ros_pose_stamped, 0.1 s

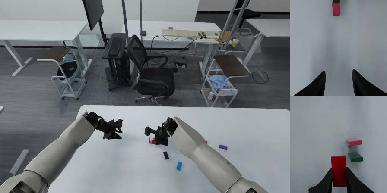R 548 -10 73, 4 33 -94, 99 -14 -1, 20. L 575 208 105, -1 -64 -77, -100 1 0, 38. Base. Camera 159 61 887, 68 0 -73, 0 -100 0
right_pose: {position: {x: 0.5482, y: -0.0100, z: 0.0729}, orientation: {x: -0.745, y: -0.646, z: -0.124, w: 0.115}}
right_gripper: {position: 0.0201}
left_pose: {position: {x: 0.5754, y: 0.2077, z: 0.1051}, orientation: {x: 0.662, y: -0.667, z: 0.240, w: 0.243}}
left_gripper: {position: 0.0384}
base: {forward: 0.0000, left: 0.0000, turn_left: 0.000}

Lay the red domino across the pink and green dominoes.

right_pose: {position: {x: 0.5529, y: -0.0074, z: 0.0717}, orientation: {x: -0.745, y: -0.645, z: -0.124, w: 0.115}}
right_gripper: {position: 0.0142}
left_pose: {position: {x: 0.5754, y: 0.2076, z: 0.1051}, orientation: {x: 0.662, y: -0.668, z: 0.240, w: 0.243}}
left_gripper: {position: 0.0389}
base: {forward: 0.0000, left: -0.0001, turn_left: -0.001}
